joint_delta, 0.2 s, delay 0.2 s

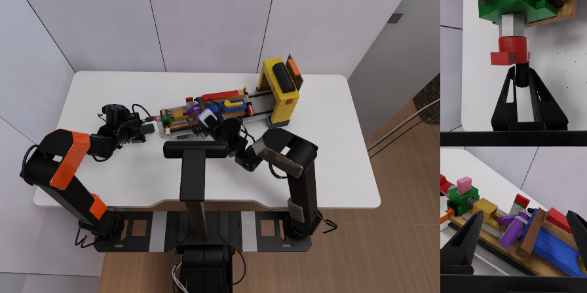R joints 50 113 -39 -72 -14 -20, 344 14 151, 80 59 -8, 58 -75 32, 97. L joints -16 94 -31 -27 -9 69, 349 210 62, 69 -34 -64, -71 -19 -68, 14. Camera -178 -37 896, 46 -2 -89, -1 -100 2

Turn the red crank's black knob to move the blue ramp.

R500500500500500500501 L496497501501505501513
